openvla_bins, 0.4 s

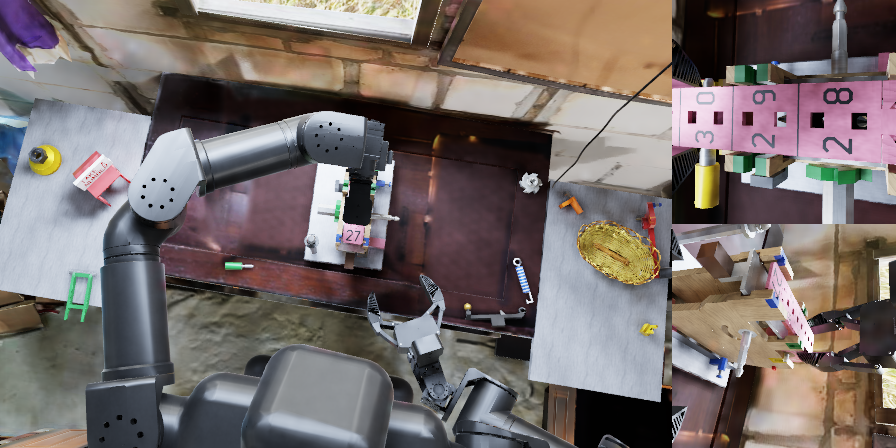R 113 107 1215, -31 -86 40, 95 -31 7, 94. L 54 -133 1232, 3 -7 100, -99 -13 2, 40. Camera 1376, 0 -19 -98

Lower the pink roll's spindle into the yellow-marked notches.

128 128 128 128 128 128 254 128 129 135 128 130 127 0
